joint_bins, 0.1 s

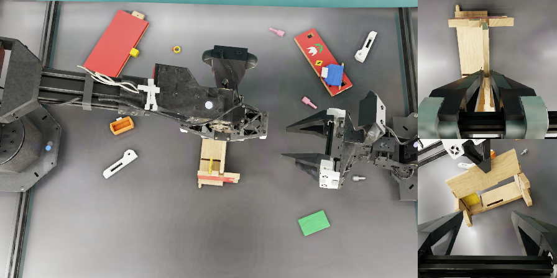R joints 13 -10 74 28 -51 7, 1 -131 123, 15 95 -26, 92 -24 -32, 60. L joints -1 22 -6 9 72 -89, 27 -3 116, 16 -5 -99, -7 -100 4, 6. Camera -173 14 812, 25 2 -97, 3 -100 -1

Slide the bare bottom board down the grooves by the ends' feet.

128 128 128 128 128 128 255 128 127 130 128 125 129 0
